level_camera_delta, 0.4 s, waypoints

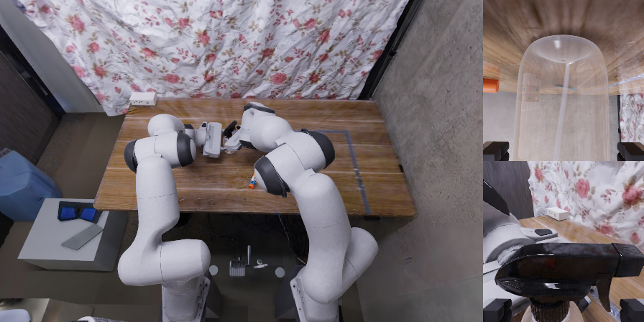R -48 988 821, -69 50 53, 61 0 79, 78. L -77 1051 824, 99 16 -2, 1 2 100, 78. Camera 1128, -1 83 56, 100 1 0

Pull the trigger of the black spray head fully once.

R489512514498501498501 L504502498502499501500
